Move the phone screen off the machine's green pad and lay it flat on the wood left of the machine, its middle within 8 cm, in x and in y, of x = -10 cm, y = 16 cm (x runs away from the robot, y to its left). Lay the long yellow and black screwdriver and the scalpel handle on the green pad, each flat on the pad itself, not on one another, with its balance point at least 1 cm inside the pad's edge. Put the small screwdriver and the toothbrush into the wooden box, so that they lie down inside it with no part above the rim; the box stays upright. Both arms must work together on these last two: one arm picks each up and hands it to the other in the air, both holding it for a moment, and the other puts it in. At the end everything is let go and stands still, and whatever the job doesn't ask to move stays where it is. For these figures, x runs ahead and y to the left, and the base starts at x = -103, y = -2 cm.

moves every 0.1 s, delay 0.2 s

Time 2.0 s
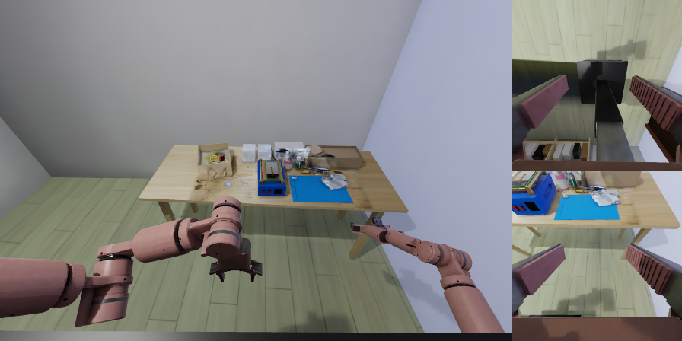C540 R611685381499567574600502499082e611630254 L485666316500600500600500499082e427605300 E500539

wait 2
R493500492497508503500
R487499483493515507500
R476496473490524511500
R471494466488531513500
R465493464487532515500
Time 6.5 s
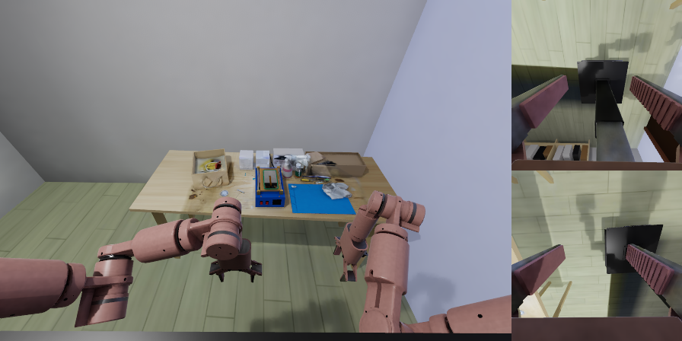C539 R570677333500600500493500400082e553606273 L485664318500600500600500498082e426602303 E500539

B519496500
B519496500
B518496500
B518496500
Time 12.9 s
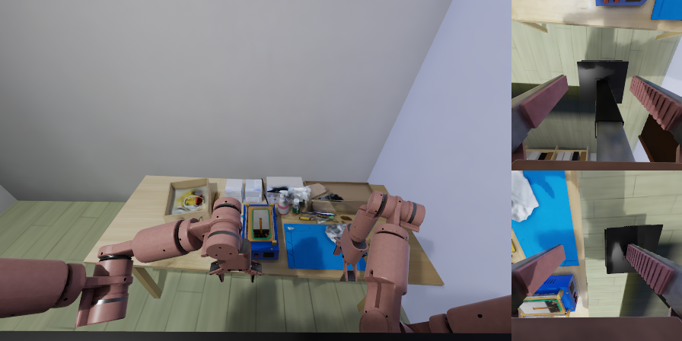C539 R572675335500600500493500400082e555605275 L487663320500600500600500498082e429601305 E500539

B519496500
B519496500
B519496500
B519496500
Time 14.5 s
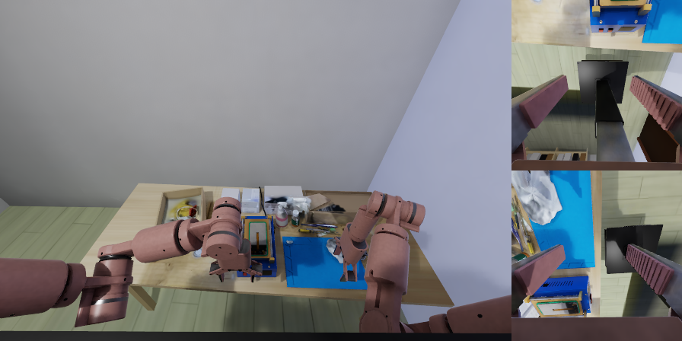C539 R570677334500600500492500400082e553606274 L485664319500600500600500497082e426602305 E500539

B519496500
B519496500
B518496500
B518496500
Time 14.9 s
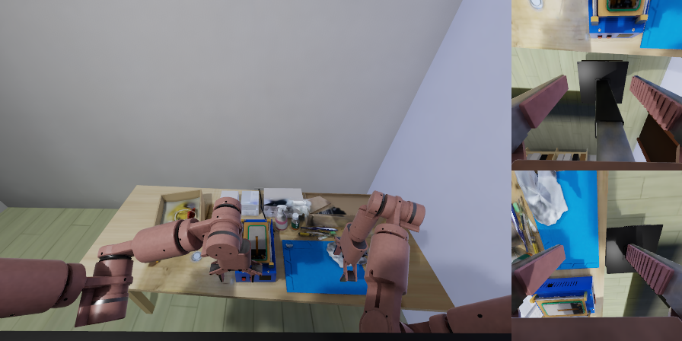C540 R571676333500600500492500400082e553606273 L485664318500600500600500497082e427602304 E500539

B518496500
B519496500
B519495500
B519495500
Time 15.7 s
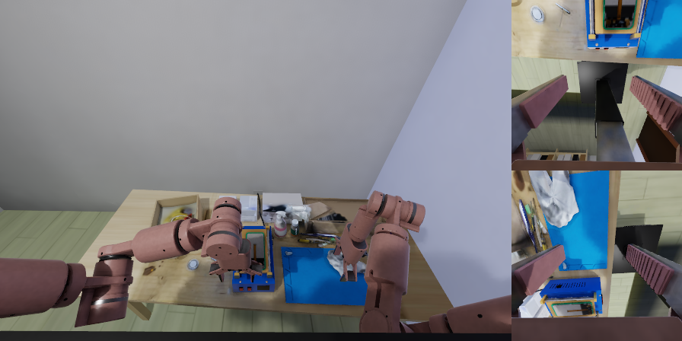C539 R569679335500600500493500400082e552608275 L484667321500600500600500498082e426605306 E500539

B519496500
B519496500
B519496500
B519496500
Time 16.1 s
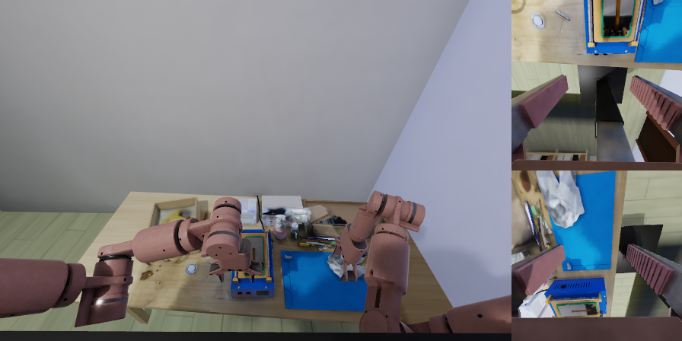C539 R572677332500600500493500400082e554607272 L486665316500600500600500498082e428603302 E500539

B519496500
B519496500
B519496500
B519496500
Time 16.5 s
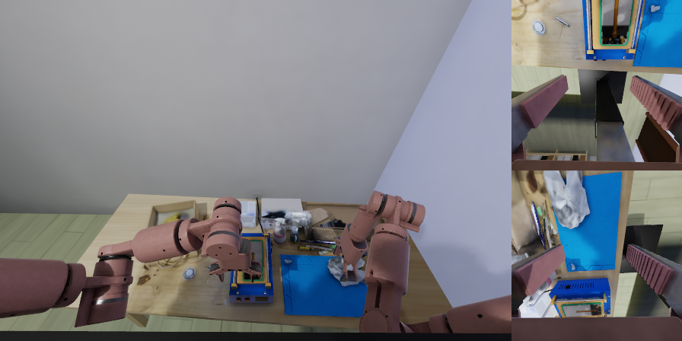C540 R571677332500600500493500400082e554607272 L486665317500600500600500498082e427603302 E500539

B519496500
B519496500
B519496500
B519496500
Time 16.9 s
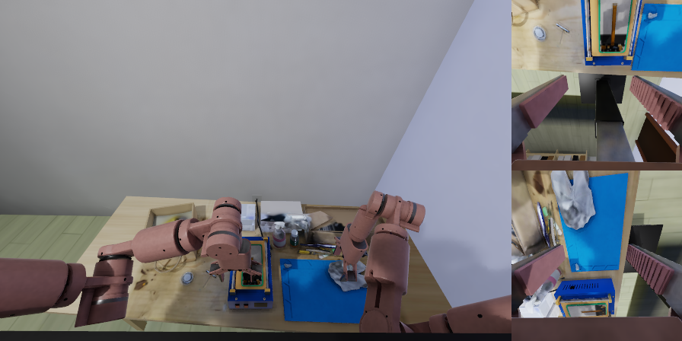C541 R567683328500600500493500400082e550612268 L482670313500600500600500498082e423608299 E500539

B519496500
B519496500
B519496500
B519496500
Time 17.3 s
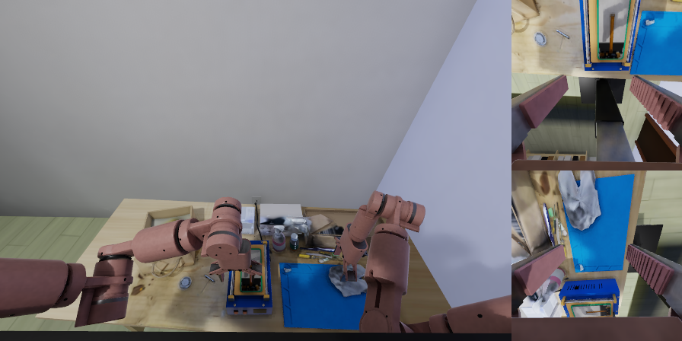C540 R574681333500600500493500400082e556610273 L488668318500600500600500498082e430606303 E500539

B519496500
B519496500
B519496500
B519496500
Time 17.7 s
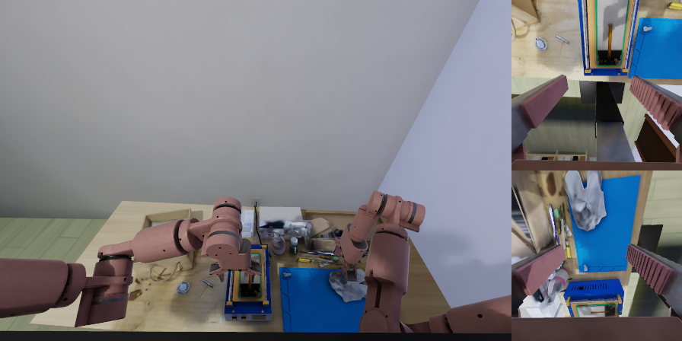C539 R572675329500600500493500400082e555605269 L487663314500600500600500498082e428601299 E500539

B519496500
B518496500
B518496500
B519496500
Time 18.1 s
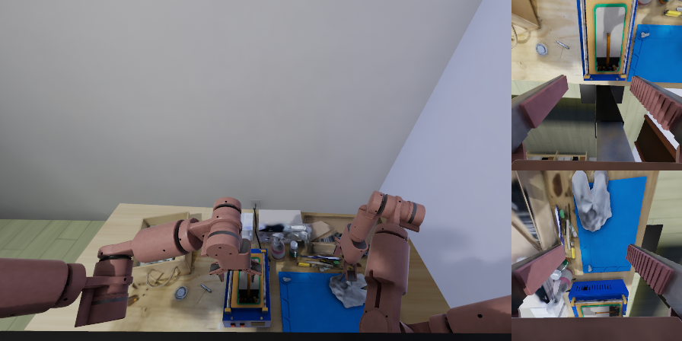C540 R572680330500600500493500400082e555610270 L487668315500600500600500498082e428606300 E500539

B519496500
B519496500
B519496500
B519496500
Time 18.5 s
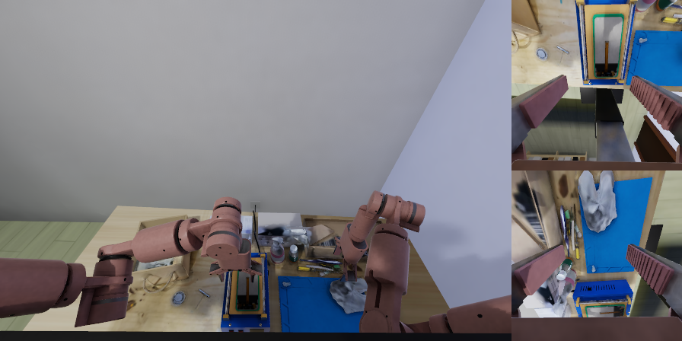C540 R569674332500600500493500400082e552604272 L484662318500600500600500498082e425600303 E500539

B519496500
B519495500
B519495500
B519495500
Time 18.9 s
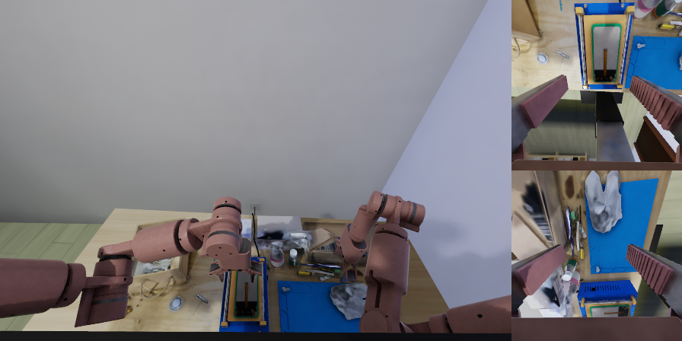C540 R572679332500600500494500400082e555608272 L487666317500600500600500499082e429604302 E500539

B519496500
B519496500
B519496500
B519496500
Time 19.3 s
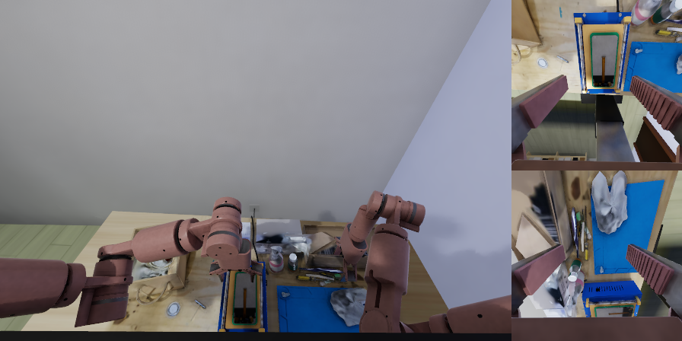C540 R575677333500600500493500400082e558606273 L490664318500600500600500498082e432602304 E500539

B519496500
B519496500
B519496500
B514497500
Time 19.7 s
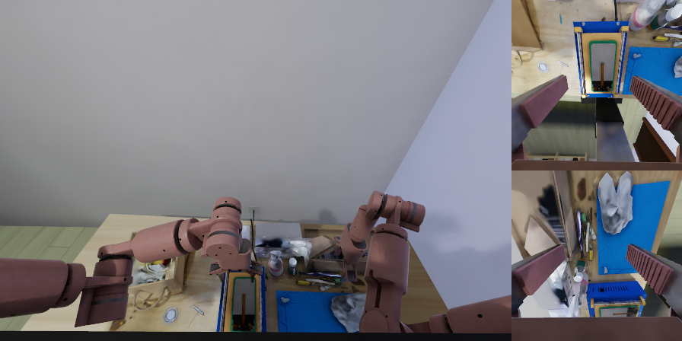C540 R573675335500600500494500400082e556605275 L488663319500600500600500499082e430601304 E500539

B509498500
hold
hold
hold
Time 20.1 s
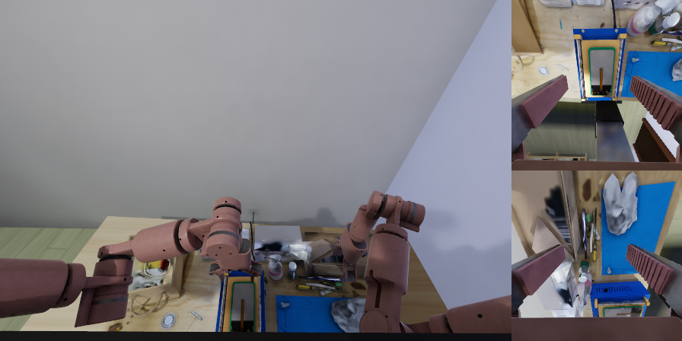C540 R569676331500600500493500400082e552606271 L484664316500600500600500498082e426602302 E500539

hold
R492510501500501500460 L502510496
R483521502500501501460 L504520491
R471535501499501501460e510510493 L505535484499499500500
R463545502499502500473e513513495 L506545479499498500500
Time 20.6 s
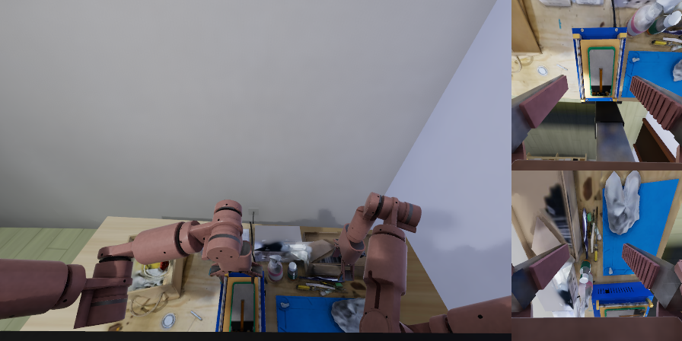C540 R567681332500600500492500400054e553606270 L485668315500600500600500498082e426604299 E500539

R467553501499501499488 L503550483e502521471
R469556501 L502552489e503518471
R482551500e519512508 L501542491
R494544499e524515508 L499530496
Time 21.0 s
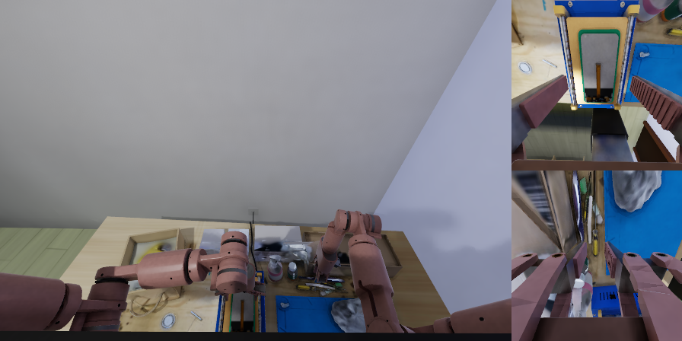C540 R551702333500600499489499401027e557610270 L487688309500600500600500500082e425610292 E500539

R503536500 L500515499
R501528499 L499504500e504504489
R501514500 Le504504490
R501503500e505503500 L501501498
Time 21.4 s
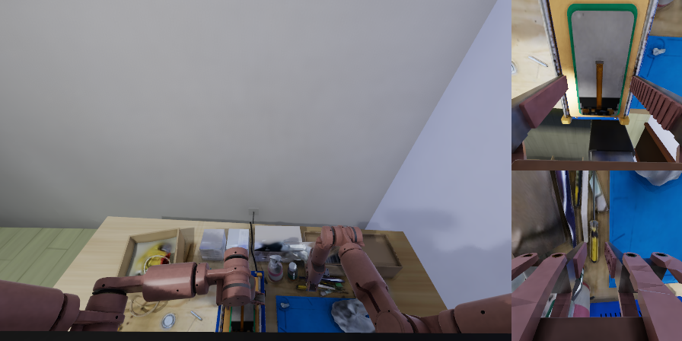C540 R550718333500600499490499401027e563613274 L487696308500600500600500499082e426612288 E500539

L500500499
hold
hold
hold
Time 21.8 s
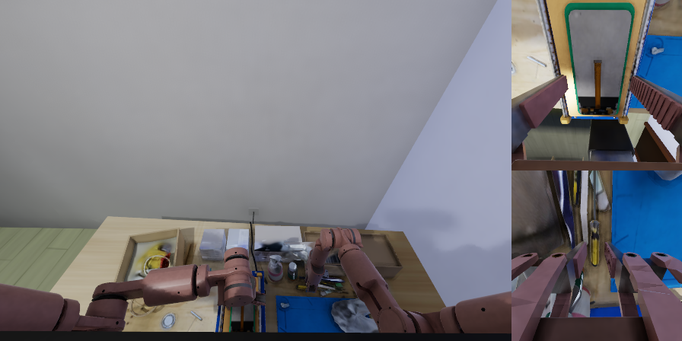C540 R550719333500600499490499401027e565613275 L487696308500600499600500500082e426613286 E500539

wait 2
R501506499 L500506500
R503512498 L500512500
R502510499 L500512500
R501507500 L500509500
R500506500e508504502 L500504500e503502492
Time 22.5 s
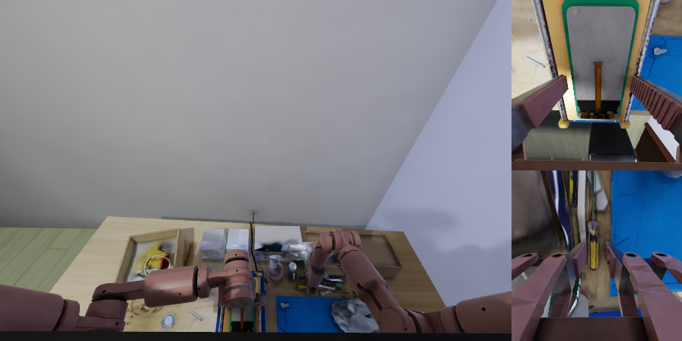C540 R551722332500600499490499401027e566614275 L487699308500600500600500500082e427613285 E500539

R500506500e508504501 Le503502492
R502504501
hold
hold
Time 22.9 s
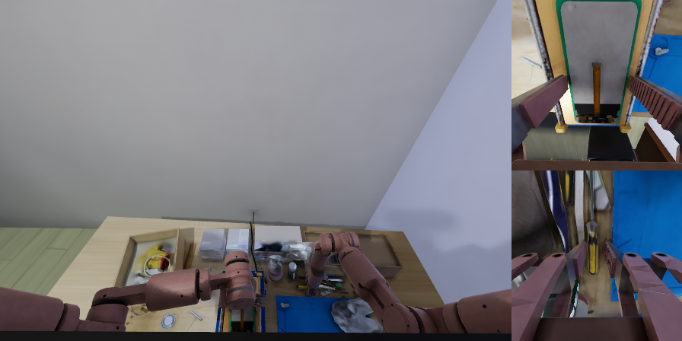C540 R551724332500600499490499401027e568614277 L487700308500600500600500500082e427613284 E500539

hold
R500500500500501501495 L500500500500499500495
R500500500500501501495 L500500500500499500495
R500500500500500500491 L500501500500500500491
R500500500500500500491 L500500500500500500491
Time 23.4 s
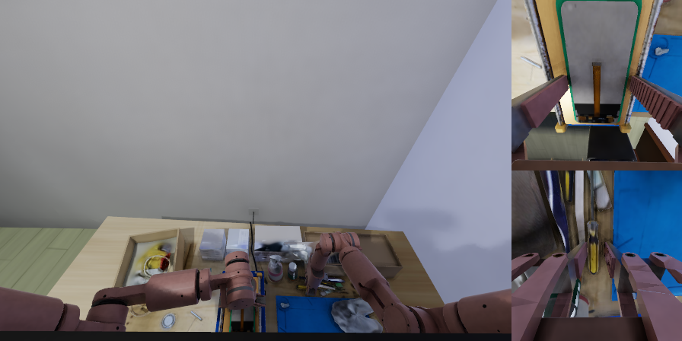C540 R550724333499600499489499401023e568614277 L487700308500600500600500500078e427613284 E500539

R500500500500500500491 L500500500500500500491
R500500500500500500492 L500500500500500500491
R499500500500500500495 L500500500500499500491
R500500500500500500495 L500500500500499500495
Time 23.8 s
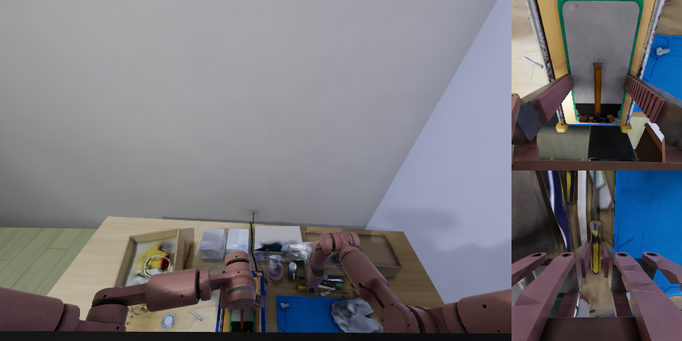C540 R550724333499600499489499401016e568614277 L487700308500600500600500500072e428613284 E500539

R500500500500500500505 L500501500500500500495
L500501500500500500495
L500500500500500500505
hold
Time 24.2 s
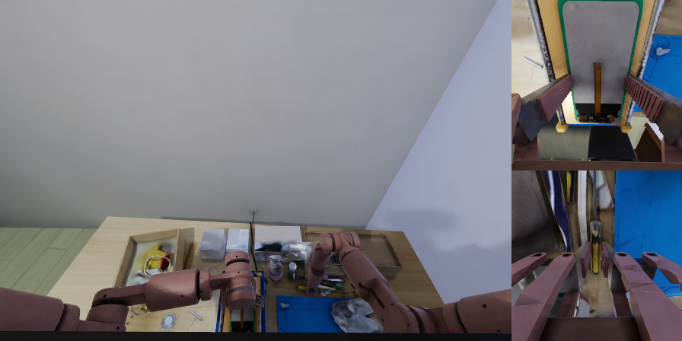C540 R550724333499600499489499401016e568614276 L487700308499600500600501500072e427613284 E500539

hold
R500487500500500500490 L500488500500500500490
R500475500 L500476500
R499462498 L494469498500495500490
R500453496 L486467495500490500490
R499444493e497503483 L469482487500478500490
R499439491e500503488 L455496482500467500490
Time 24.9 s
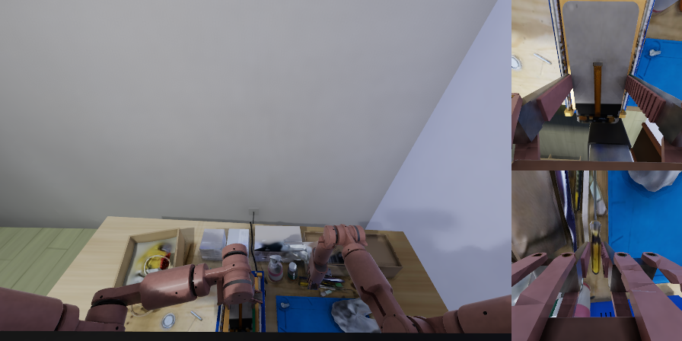C540 R551709332499600499489499401016e566615271 L484688307499600499600501507072e424616281 E500539

R490445489502495501490 L447503478500464500490
R479452487502491501490 L447503478500464500490
R468468484503479503490 L447504477499464500490
R460482483505467504490e515509493 L447503477499464500490
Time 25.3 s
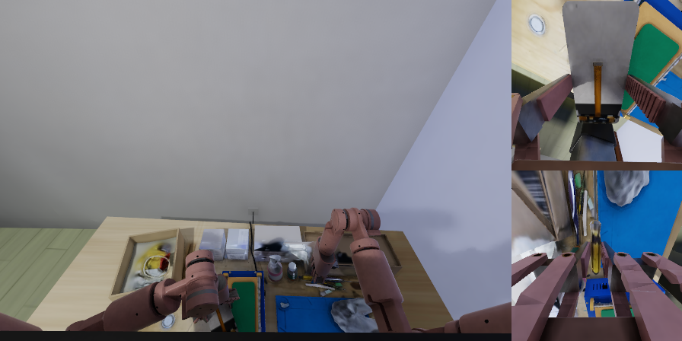C540 R547685326499600499496499400016e565615266 L464687299500600501583500556072e413624267 E500539

R454492480505464504490e519510496 L446503477499464500490
R453497480505463504490 L447503477499464500490
R450497479505464505490 L450506478499464500490e483497447
R449497479505464504490 L454510479499464500490e487493448
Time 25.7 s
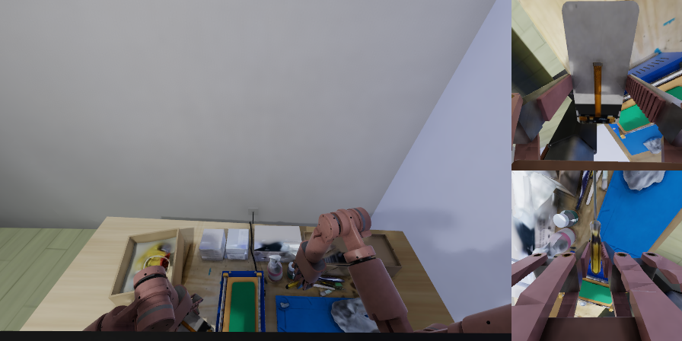C540 R528680319491599504547508412016e567616264 L441687291500600500541500591072e401627248 E500539

R449497479505464504490 L465528483499476500490
R449496480505464505490e500496515 L475545488499489501490
R449496479505464504490e498494519 L485554492499495501490
R450497480505464504490 L494557497
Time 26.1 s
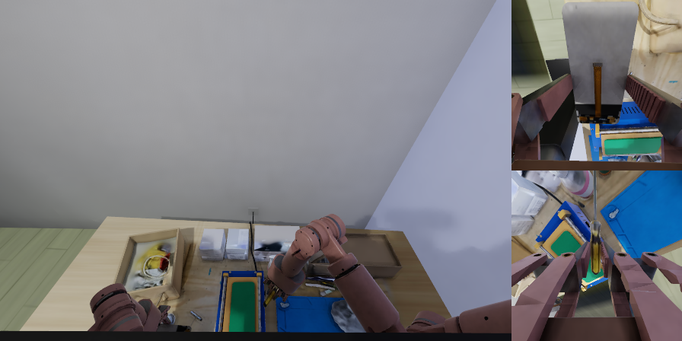C540 R505678309480598504584519450016e566615265 L427698285501600500506500600072e394626233 E500539

R456504482504468504490 L496545498
R463511485504473503490 L497532499
R480520492502486501490 L499516500
R494526497 L499504500
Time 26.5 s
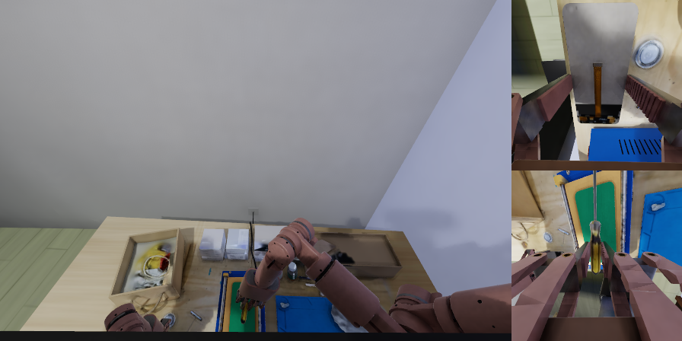C540 R487681302474597500597526497016e564612271 L425718284501600499504501600072e389625231 E500539

R500517499e506502505
R501505499e505501506
hold
hold
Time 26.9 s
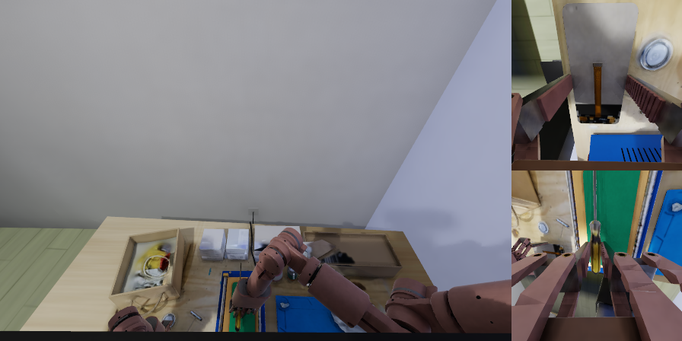C540 R485687301474597499597526500016e563611272 L425719283500600499505501600072e389625232 E500539

hold
R501510500 L500510500
R501519500 L500520500
R501517500 L499517500
R500512499 L499511501
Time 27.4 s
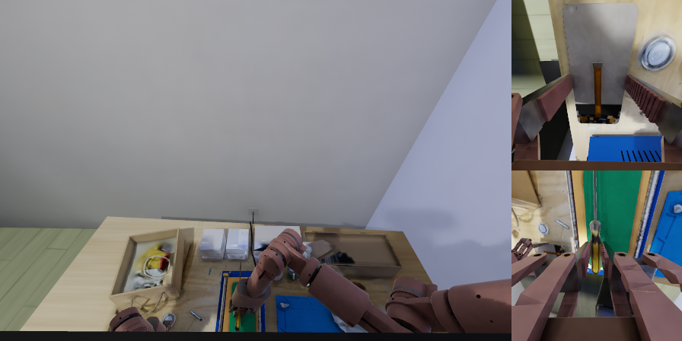C540 R485691301474597499597526500016e564611272 L425723284500600499504501600072e389625232 E500539

R499509499 L499509500
R499508500e504500506 L499508500
R499504500500500501514e504500506 L500504500500500500514
R500501501500500501512 L500501500500500500510
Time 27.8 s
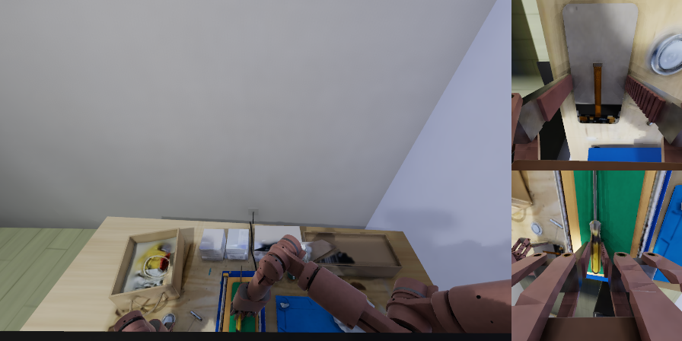C540 R484695301474597499597526499016e564611273 L425727284500600499504501600072e389626233 E500539

R500501500500500500510 L500500500500500500508
hold
hold
hold
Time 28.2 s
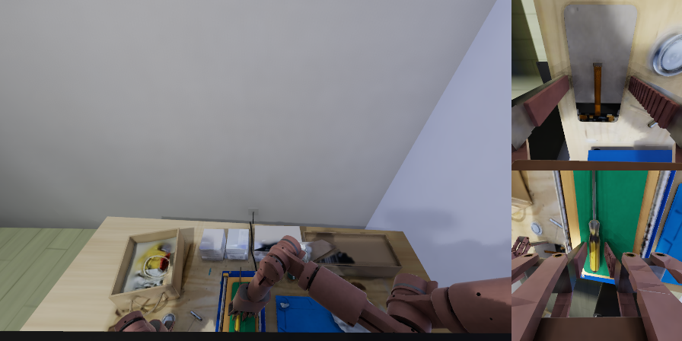C540 R485696301474596499596526499026e565611274 L425728284500600499504501600080e389626233 E500539

hold
R500486500 L500488500
R501473500 L500476500
R510465506500506499491 L501459500
R519462511499513499491 L501446500
R536481520497525498494 L502440501
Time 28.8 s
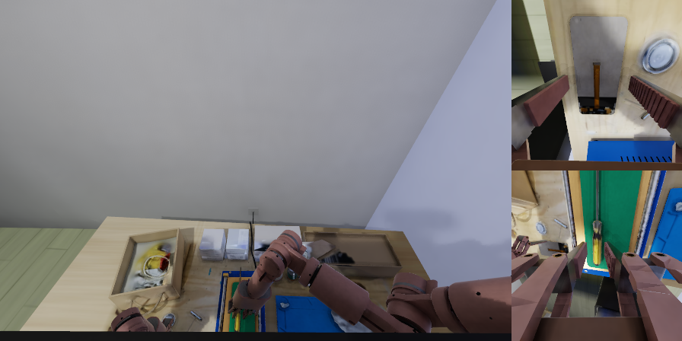C540 R486685302474597499597526496024e566612274 L425717284500600499504501600080e390625232 E500539

R551500527495534496500 L502438501
R558508528495537495500 L506444510503506497460
R557508528495537495500 L510451519505512495460
R557508528495537495500 L513462529508521492466
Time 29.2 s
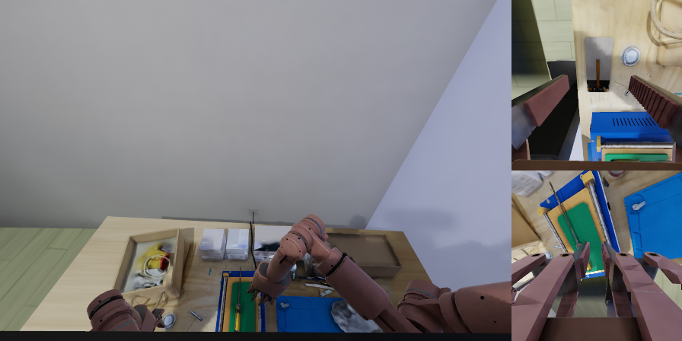C540 R505682312480598504585519451017e572616273 L425692285501600500508500600071e391626233 E500539

R557507529495538495500 L516471535511530489485
R558507528495538495500 L515475538512533489500
R558507528495537495500 L515476540512532489500
R554510526495537495500 L515476542512532488500e470497538
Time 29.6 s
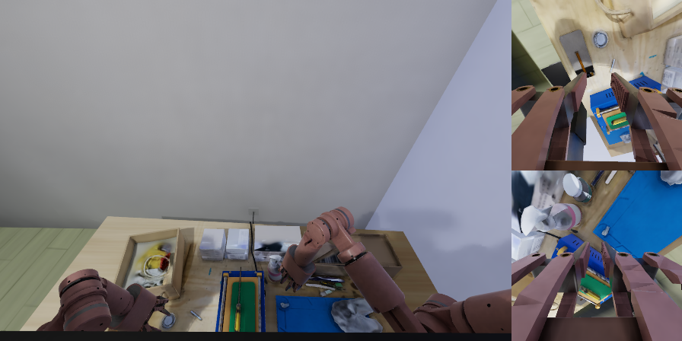C540 R529685324490599505546508411017e576618272 L432678298518598510545483587036e385627244 E500539

R551513525495538495500 L515477542512532488500e468492541
R538529519496526497500 L514477542512531489500
R526545514498514498500 L514477542512532489500
R513550505498506499500 L513476543511531489500
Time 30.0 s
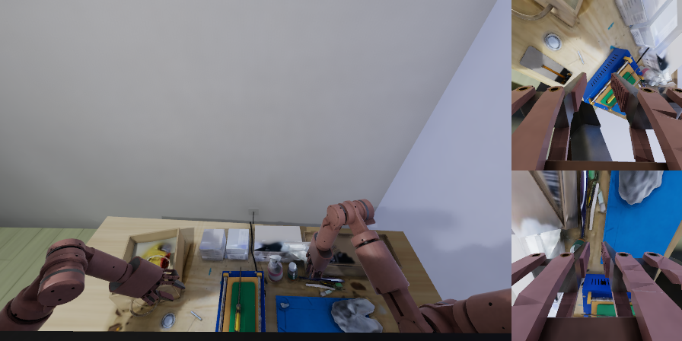C540 R550692335498600501498501400017e577618276 L440668315542590511575459551036e371624261 E500539

R504550499 L513476542511530489500
R501541498 L510481535510524491500
R500533498 L507486527507517494500
R500526500 L503493513503508497500
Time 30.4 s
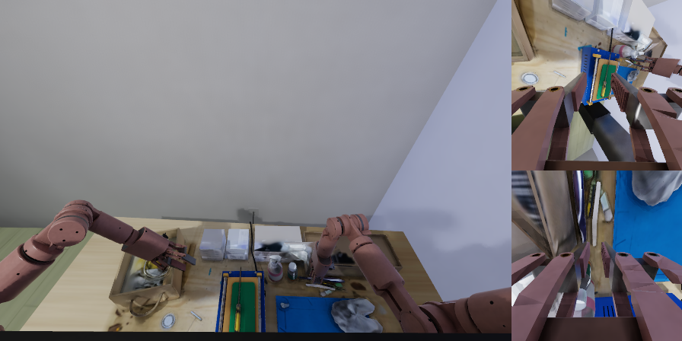C540 R554712336499600499492499400017e579618278 L446659331559581502580441507036e361616279 E500539

R500521500 L500497505
R500511500
R500503500
hold
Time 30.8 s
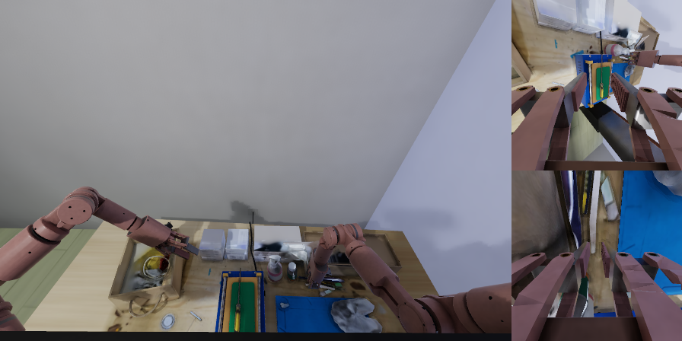C540 R552723337499600499493499400017e578620281 L446660335561579500579439500036e359615286 E500539

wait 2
R501505502500501500500
R501510503500503500500
R500509502
R500508501
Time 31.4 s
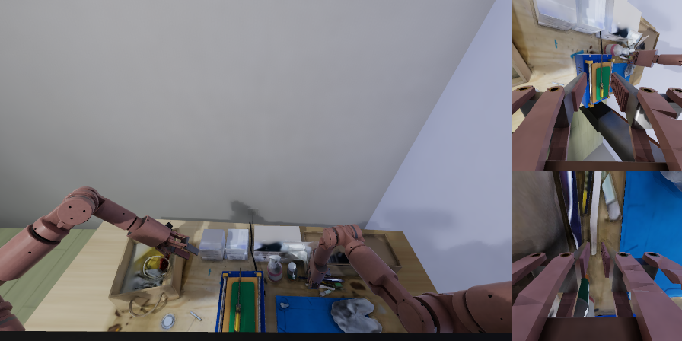C540 R552725338499600499490499400017e577619282 L446660335561579500579439500036e359615286 E500539

R500505500500500500483
R500501500500500500483
R500500500500500500493
R500500500
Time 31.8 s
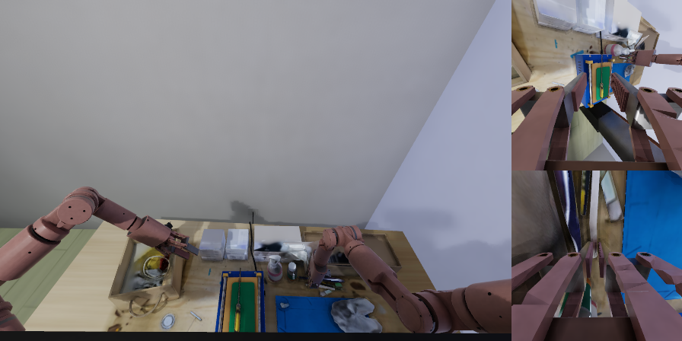C540 R552726338499600499489499401000e577619283 L446660335561579500579439500036e359615286 E500539

hold
hold
hold
R500499500501499499500
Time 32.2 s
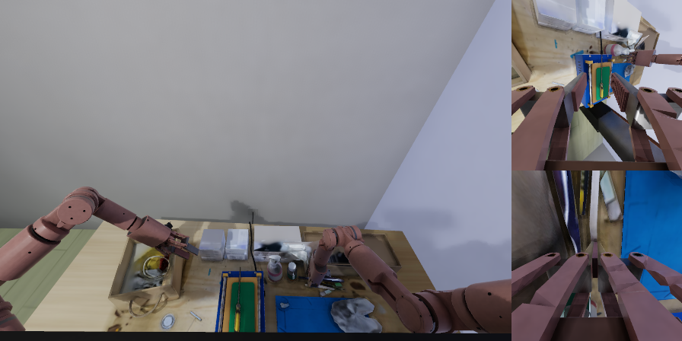C540 R552726337499600498488498401000e577619283 L446660335561579500579439500036e359615286 E500539

R500497501501498499500
R500498501500498499517
R500499500500499499517
R500500500501500500514
hold
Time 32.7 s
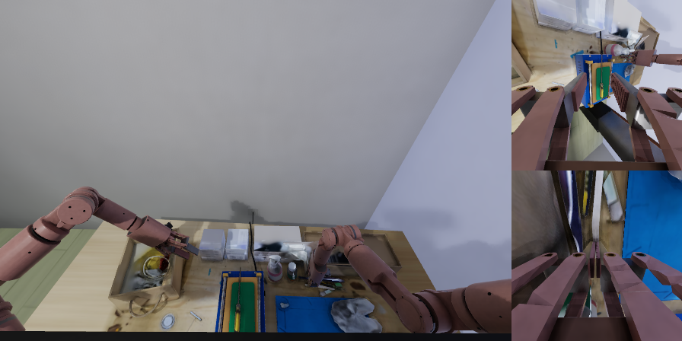C540 R553726338500600499490499400015e577619283 L446660335561579500579439500036e359615286 E500539

hold
hold
hold
hold
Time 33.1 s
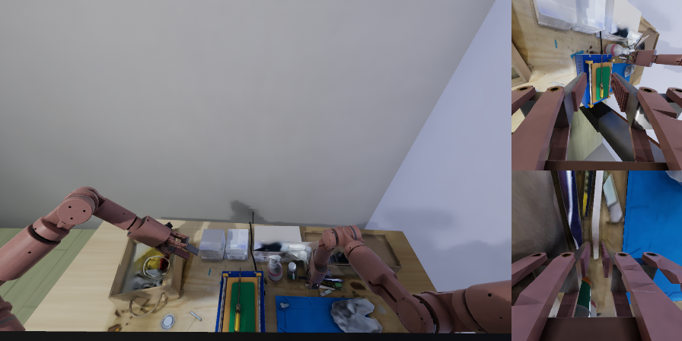C540 R553726338500600500490500400016e577619283 L446660335561579500579439500036e359615286 E500539

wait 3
R500501500
R500502500
R500502500
R500503499
R499503499
R499503500
hold
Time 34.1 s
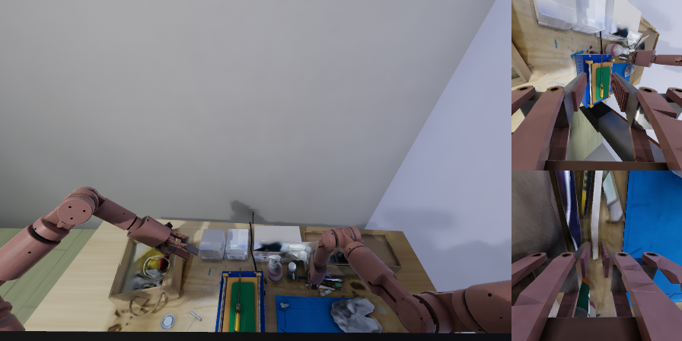C540 R553727337500600500490500400016e577619283 L446660335561579500579439500036e359615286 E500539

hold
hold
hold
R500500500500500500484
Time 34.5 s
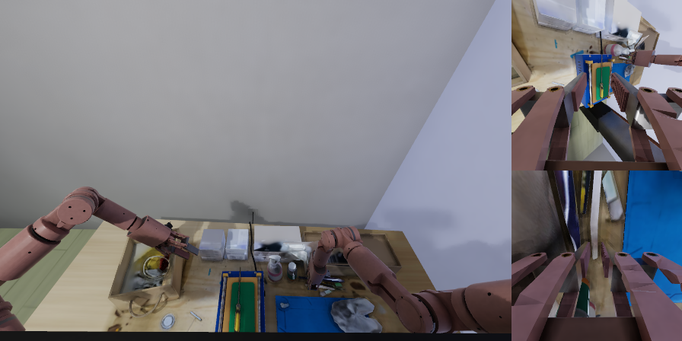C540 R552727337500600499490499400016e577619283 L446660335561579500579439500036e359615286 E500539

R500500500500500500484
R500500500500500500492
R500500500500500500492
R500500500500500500492
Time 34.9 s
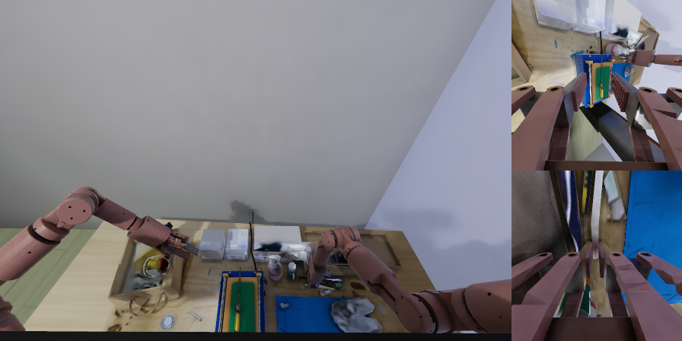C540 R552727338500600500490500400009e577619282 L446660335561579500579439500036e359615286 E500539

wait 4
R500487500
R500474500
R500461498
R500451496
R499443493
R499437492
